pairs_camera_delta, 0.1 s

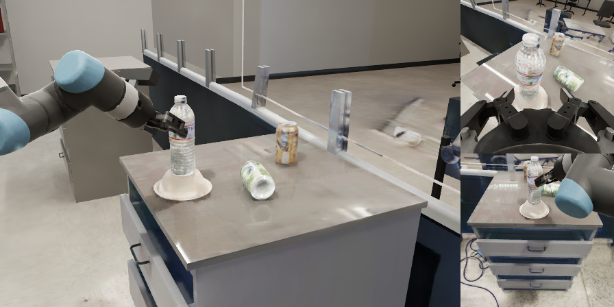R -142 -49 998, 46 34 82, 85 11 -52, 84. Camera 476, 0 -94 -35

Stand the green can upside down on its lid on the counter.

position x=+81 y=+33 z=-8 rotation rx=-13.3 ry=-19.3 rz=-2.2 grip=+1
